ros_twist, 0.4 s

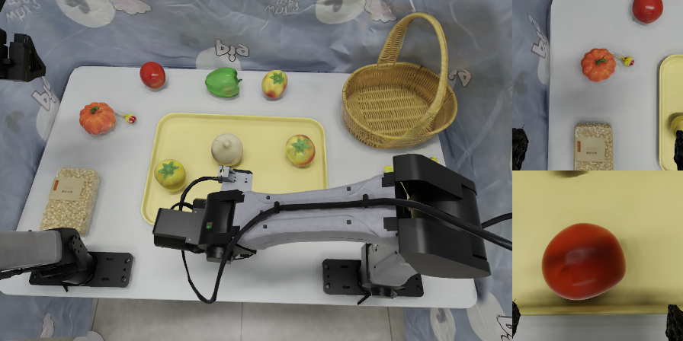R 106 -10 88, 49 2 -87, -8 -99 -6, 94. L 269 343 316, 46 1 -89, -1 -100 -2, 94. Camera -94 -63 724, 43 1 -90, 3 -100 0

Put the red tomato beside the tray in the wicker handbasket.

right_twist: {linear: {x: -0.006, y: 0.011, z: -0.007}, angular: {x: 0.01, y: 0.00, z: 0.00}}
right_gripper: {position: 0.094}
left_twist: {linear: {x: 0.000, y: 0.000, z: 0.000}, angular: {x: 0.00, y: 0.00, z: 0.00}}
left_gripper: {position: 0.094}
